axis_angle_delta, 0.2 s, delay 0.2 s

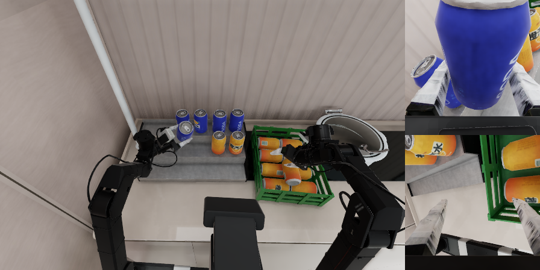R 385 -238 233, 44 44 -78, -19 -81 -56, 85. L 476 153 269, 64 -77 1, -68 -57 -45, 66. Camera -46 46 843, 66 4 -75, 6 -100 -1

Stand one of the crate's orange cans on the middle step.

right position: 0.4 -9.6 -6.5; rotation: -0.71 0.44 0.55 22.2; gripper: 8.6
left position: 6.0 10.0 0.0; rotation: -0.52 0.63 0.58 29.6; gripper: 2.5
